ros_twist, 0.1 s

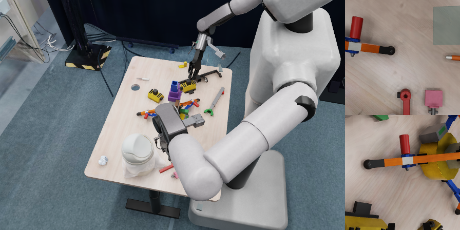R 307 -306 109, 16 74 -65, 46 53 71, 29. L 337 170 129, 1 -3 -100, -64 77 -3, 40. Camera 214 696 1121, 11 -59 -80, -98 -19 0

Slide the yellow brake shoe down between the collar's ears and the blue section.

right_twist: {linear: {x: 0.009, y: -0.067, z: -0.006}, angular: {x: -0.17, y: -0.07, z: 0.09}}
right_gripper: {position: 0.030}
left_twist: {linear: {x: 0.007, y: -0.011, z: -0.002}, angular: {x: -0.03, y: -0.01, z: 0.01}}
left_gripper: {position: 0.040}
